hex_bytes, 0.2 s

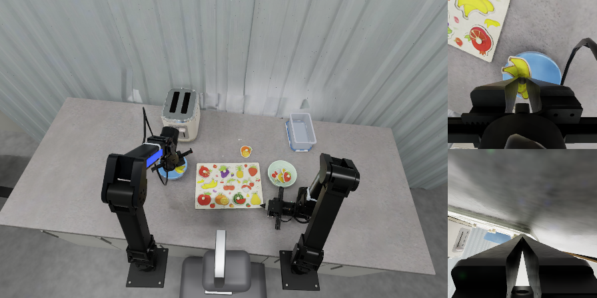R 189 1019 335, -79 54 29, -15 29 -95, 0. L -179 924 473, 5 98 20, -89 13 -43, 12. Camera 1037, 2 86 52, 100 -2 0

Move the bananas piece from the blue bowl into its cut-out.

800800800800800800FFF8B375C7D680C85C64BFFF
